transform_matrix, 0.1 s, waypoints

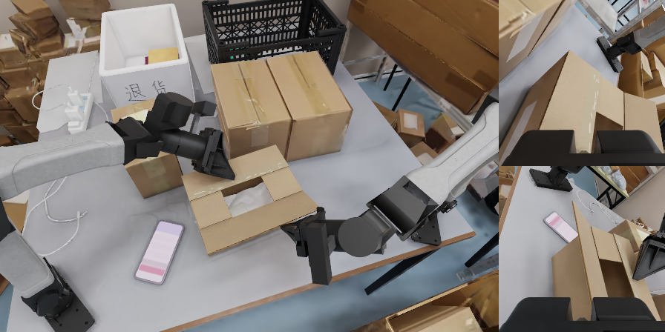R -17 -57 180, 43 78 -45, 77 -6 63, 0. L 135 33 187, -13 -84 -53, -71 -29 63, 0. Camera -248 83 766, 56 -14 -81, -25 -97 0
right matrix: -0.466 0.774 0.429 -0.017 0.621 -0.059 0.782 -0.057 0.631 0.630 -0.453 0.180; gripper: 0.000
left matrix: 0.688 -0.714 -0.127 0.135 -0.461 -0.294 -0.837 0.033 0.561 0.635 -0.532 0.187; gripper: 0.000

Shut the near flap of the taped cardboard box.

right matrix: -0.467 0.777 0.421 -0.011 0.615 -0.057 0.787 -0.052 0.635 0.627 -0.451 0.196
left matrix: 0.691 -0.712 -0.126 0.136 -0.476 -0.318 -0.820 0.034 0.544 0.627 -0.558 0.179
